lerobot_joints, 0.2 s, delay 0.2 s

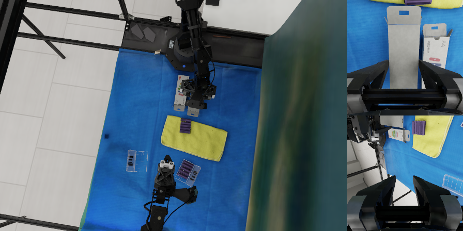R joints 0 -22 39 2 23 89, -3 -76 236, 0 76 -64, 0 -64 -76, 30. L joints 23 -18 54 -9 43 31, 74 237 69, -2 -21 -98, -100 3 1, 54. Camera 25 -94 1302, -3 18 -98, 99 16 0
{"right_j1.pos": 0.2, "right_j2.pos": -21.8, "right_j3.pos": 39.1, "right_j4.pos": 1.9, "right_j5.pos": 22.5, "right_j6.pos": 88.9, "right_grip.pos": 45, "left_j1.pos": 23.0, "left_j2.pos": -18.4, "left_j3.pos": 54.4, "left_j4.pos": -9.4, "left_j5.pos": 43.4, "left_j6.pos": 30.7, "left_grip.pos": 80}

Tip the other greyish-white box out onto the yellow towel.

{"right_j1.pos": 0.2, "right_j2.pos": -21.8, "right_j3.pos": 39.0, "right_j4.pos": 1.9, "right_j5.pos": 22.5, "right_j6.pos": 88.9, "right_grip.pos": 44, "left_j1.pos": 30.1, "left_j2.pos": -14.7, "left_j3.pos": 63.2, "left_j4.pos": -20.9, "left_j5.pos": 28.3, "left_j6.pos": 46.2, "left_grip.pos": 65}
